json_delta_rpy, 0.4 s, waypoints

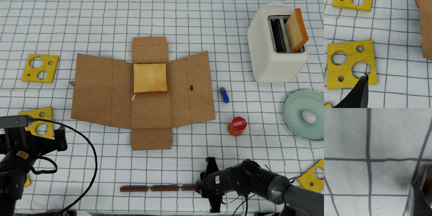R 106 -104 18, 1 35 -94, -100 -3 -2, 16. L 217 315 192, 71 6 -70, 9 -100 1, 100. Camera -2 7 857, 39 1 -92, 1 -100 0

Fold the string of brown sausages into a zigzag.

{"right": {"position": {"x": 7.3, "y": 2.2, "z": -2.5}, "rotation": {"roll": -5.6, "pitch": 1.0, "yaw": 10.0}}, "left": {"position": {"x": 0.0, "y": -0.1, "z": -0.1}}}
